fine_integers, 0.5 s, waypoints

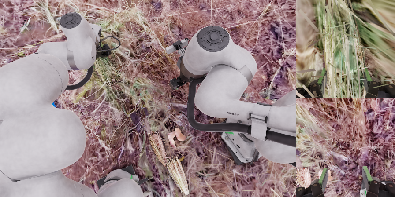R 280 -116 207, 0 0 -100, 8 -100 0, 71. L 570 167 55, -1 -2 -100, 13 -99 2, 69. Camera 143 103 933, 18 -8 -98, -41 -91 0
28012,-11619,20652,-31351,-1299,-8,7133,57043,16696,5546,31125,1961,-189,6932

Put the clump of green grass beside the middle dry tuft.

34303,-27405,24496,-31290,-2436,-65,7050,57721,16822,4771,31298,2181,-88,3570
